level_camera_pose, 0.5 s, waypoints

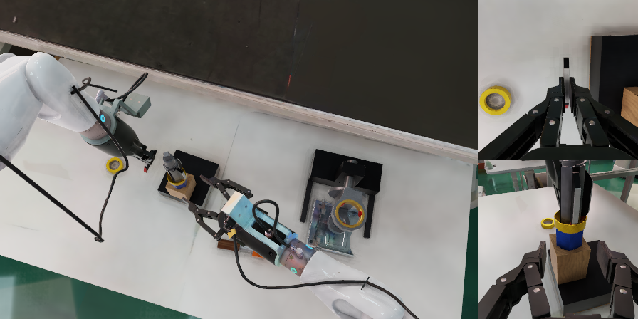R -94 796 228, -78 27 57, 59 -1 81, 56. L -220 870 327, 17 98 10, 92 -12 -36, 6. Camera 931, 0 94 35, 100 0 0
R476699307422527557559499581056 L445717332517598510592488464006

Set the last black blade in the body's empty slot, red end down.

R477699307422527557559499581056 L443703320564575518570453446000
